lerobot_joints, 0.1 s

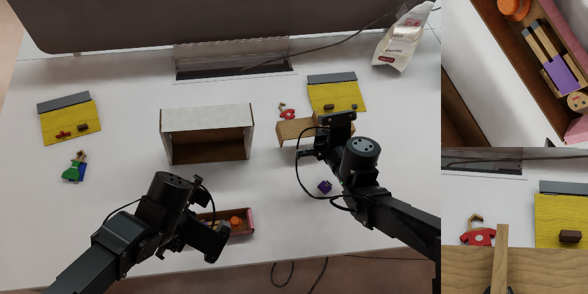R joints 3 117 65 34 -2 0, 564 -269 94, 93 7 -35, 8 -100 0, 8. L joints -33 101 76 -31 0 95, 375 49 114, 43 -33 -84, -66 52 -55, 59. Camera 155 7 756, 50 -3 -87, -8 -100 0
{"right_j1.pos": 2.8, "right_j2.pos": 117.1, "right_j3.pos": 64.7, "right_j4.pos": 33.9, "right_j5.pos": -1.5, "right_j6.pos": -0.3, "right_grip.pos": 9, "left_j1.pos": -32.5, "left_j2.pos": 101.0, "left_j3.pos": 76.5, "left_j4.pos": -31.2, "left_j5.pos": -0.3, "left_j6.pos": 94.9, "left_grip.pos": 68}

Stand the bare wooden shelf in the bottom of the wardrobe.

{"right_j1.pos": 3.5, "right_j2.pos": 114.8, "right_j3.pos": 61.4, "right_j4.pos": 35.2, "right_j5.pos": -0.6, "right_j6.pos": -0.1, "right_grip.pos": 0, "left_j1.pos": -32.1, "left_j2.pos": 101.5, "left_j3.pos": 76.9, "left_j4.pos": -30.8, "left_j5.pos": 1.6, "left_j6.pos": 69.5, "left_grip.pos": 68}
